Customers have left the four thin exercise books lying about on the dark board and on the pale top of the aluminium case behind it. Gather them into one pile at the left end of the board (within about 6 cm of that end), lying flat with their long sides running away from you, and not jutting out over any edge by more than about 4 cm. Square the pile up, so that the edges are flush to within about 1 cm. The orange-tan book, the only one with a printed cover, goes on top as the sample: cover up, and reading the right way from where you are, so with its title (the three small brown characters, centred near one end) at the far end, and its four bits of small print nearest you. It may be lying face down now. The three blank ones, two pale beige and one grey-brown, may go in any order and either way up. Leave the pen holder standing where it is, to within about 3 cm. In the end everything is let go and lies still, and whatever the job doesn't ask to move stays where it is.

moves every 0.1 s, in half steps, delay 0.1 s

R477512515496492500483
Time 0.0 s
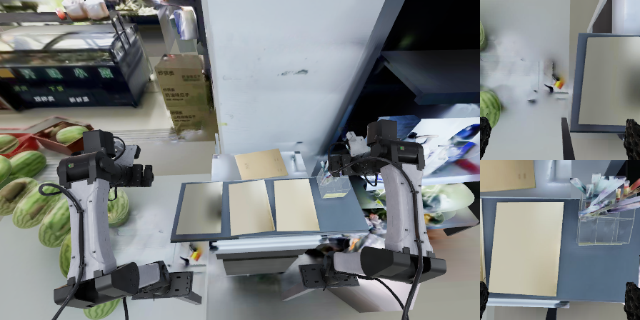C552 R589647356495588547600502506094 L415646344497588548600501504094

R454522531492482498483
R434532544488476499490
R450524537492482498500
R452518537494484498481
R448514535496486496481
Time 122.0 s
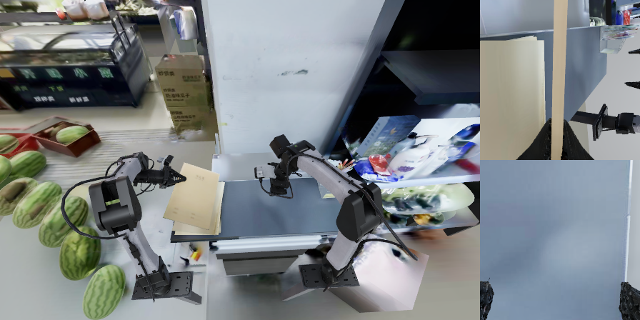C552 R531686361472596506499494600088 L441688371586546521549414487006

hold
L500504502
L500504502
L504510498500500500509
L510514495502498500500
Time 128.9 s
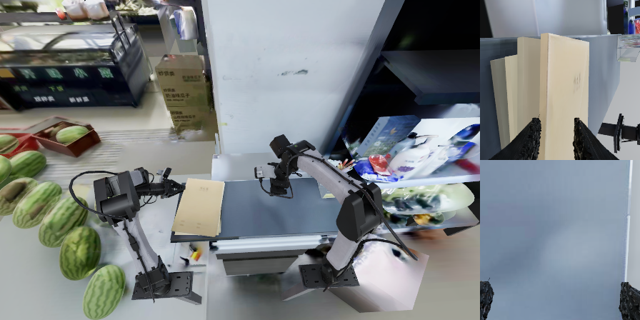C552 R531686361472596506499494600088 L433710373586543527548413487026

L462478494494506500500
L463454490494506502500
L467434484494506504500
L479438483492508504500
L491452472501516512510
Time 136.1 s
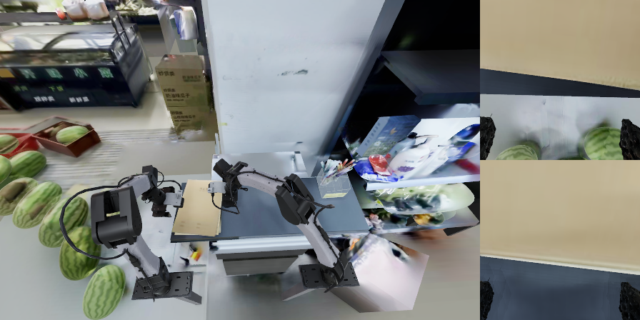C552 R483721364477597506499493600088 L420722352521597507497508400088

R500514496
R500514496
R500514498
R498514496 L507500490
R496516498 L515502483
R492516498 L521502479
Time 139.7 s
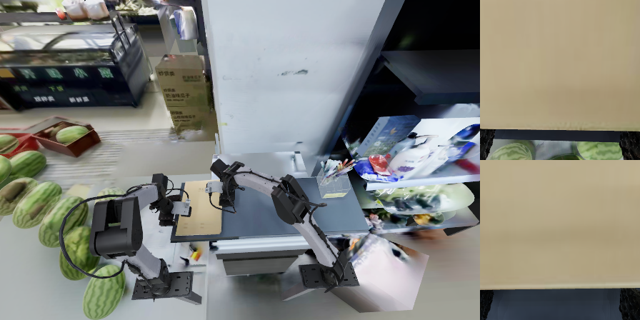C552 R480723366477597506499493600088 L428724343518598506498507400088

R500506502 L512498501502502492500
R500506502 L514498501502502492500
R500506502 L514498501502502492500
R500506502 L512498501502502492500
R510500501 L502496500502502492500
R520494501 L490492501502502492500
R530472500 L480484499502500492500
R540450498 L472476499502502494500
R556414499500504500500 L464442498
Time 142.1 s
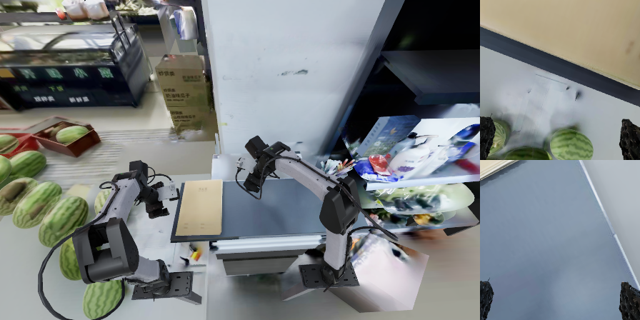C552 R513688367476595518545495589088 L422699345521596517533509406088

R579438472502526506500 L491440511508468494500
R578438470504528506500 L490438509508466494500
R582444464504528506500 L490438509508464494500
R596442459502534506500 L488434509508460494500
R578448466502526506500 L489440511510468493500
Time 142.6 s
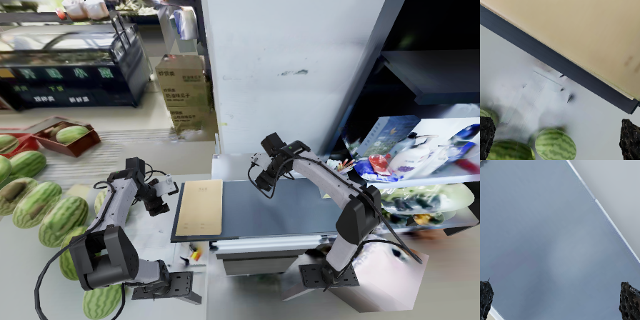C552 R526680365476594523560496580088 L422692345520596522550509414088

R578450466504528506500 L490440509510468493500
R582456460502528506500 L490438507510464493500
R594458455502534506500 L490432509510462493500
R600450455506536506500 L489424511512458493500
R600450451506538506500 L488424509512456493500
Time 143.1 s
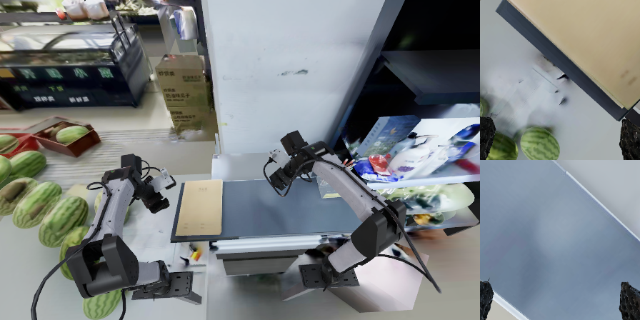C552 R541674362478593528574497567088 L422685346518595527565509425088

R592458451504534506500 L488430505510458493500
R593464449504536506500 L488430505510456495500
R593470447504538506500 L486430505512454495500
R583474447504534506500 L484434505512458497500
R581472446506536506500 L484432503512456497500
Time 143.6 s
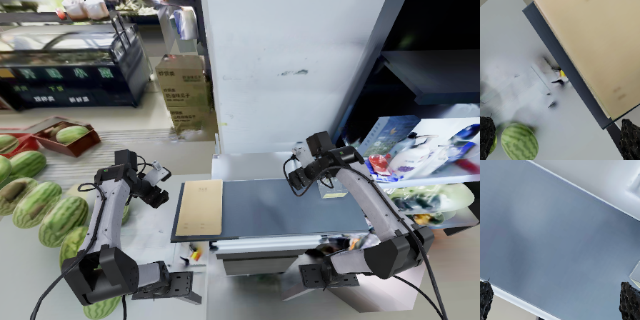C552 R556668359482592535587498549088 L422677347516593533580507441088

R583472443506538504500 L482430503512454497500
R571478446504534504500 L482436503512458499500
R569478446504534504500 L480436503512458499500
R563482447504532504500 L482440503512460499500
R561486447504530502500 L480442505512462499500
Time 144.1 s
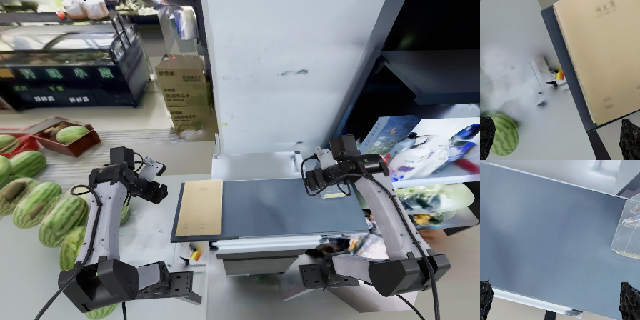C552 R572663354489590542597500526088 L422670346512592538593504463088

R545488450504524502500 L480448503512468501500
R526492459502514502500 L480444503512464501500
R512496465502506500500 L480442503514462501500
R506498470 L478438503516462501500
R504496472 L478446503514470501500
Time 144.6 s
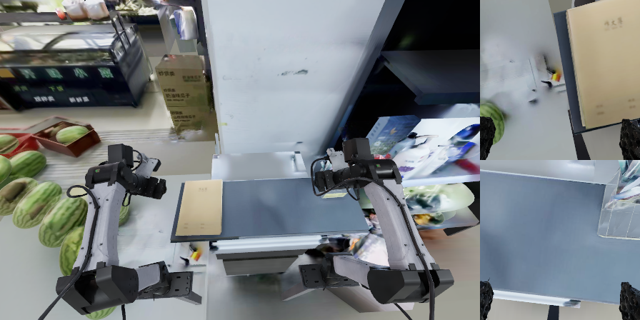C552 R579661350493589544599501515088 L421665346507591541598501480088

R504496472 L478448503514472503500
R504496472 L478450505514472503500
R504496472 L478450503514470503500
R504496472 L478446503514470501500
R505496476 L478448503514472503500
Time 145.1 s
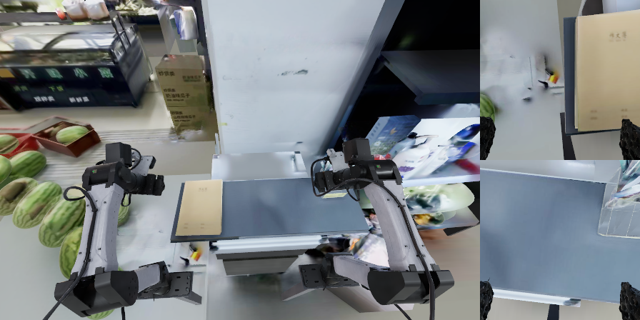C552 R579661349493589544599501515088 L420662346504590543600498495088

R503496484 L478454505514478505500
R504500494 L480462505512486505500
R502504498 L482464505512490507500
L482464505512492507500
L482464505512492507500
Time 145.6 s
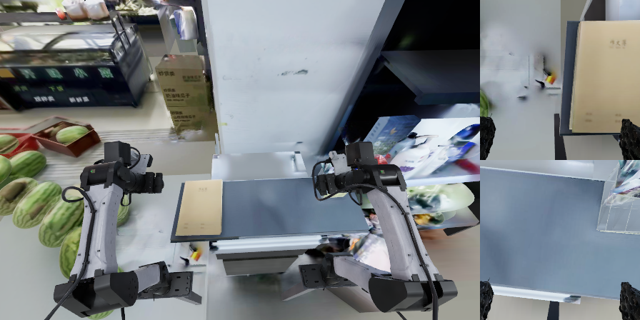C552 R579660347493589545599500514088 L420660346503590544600496502088

L482464505512494507500
L482464507513494509500
L482462507513494509500
L482462507515494509500
L482462507514494507500
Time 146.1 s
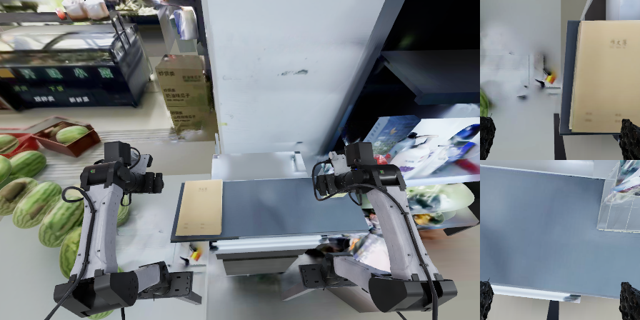C552 R579661347493589545599500514088 L420660346502590544600496503088

L482464507514494507500
L482464507512494507500
L482464507513494509500
L482464507513494509500
L482464507513494509500
L482464507512494507500
L482464507514494507500
L482464507514494507500
L482464507513494509500
L482464509513494509500
L480464509513494509500
L482464509512494507500
L482464509512494507500
L482466509512494507500
L482466507513494509500
L482466507513494509500
L482466507513494509500
L482466509512494507500
L482466509512494507500
L484468507512494507500
L486474507510494505500
L486474507510496505500
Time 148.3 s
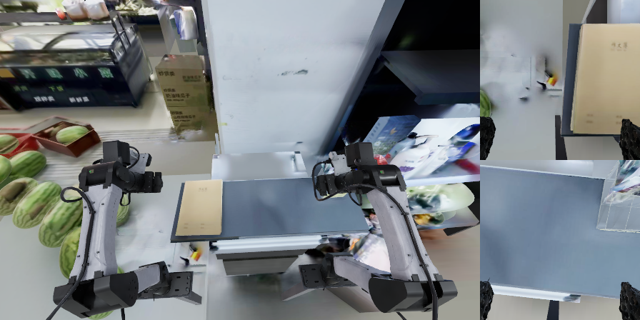C552 R579661347493589545599500514088 L419659346501589545600497503088

L488474507510496505500
L488474507510496505500
L486474507510496505500
L486474507510496505500
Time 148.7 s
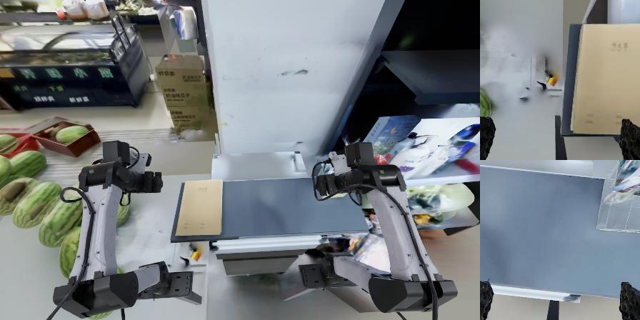C552 R579661347493589545599500514088 L419659346501589545600497503088

done
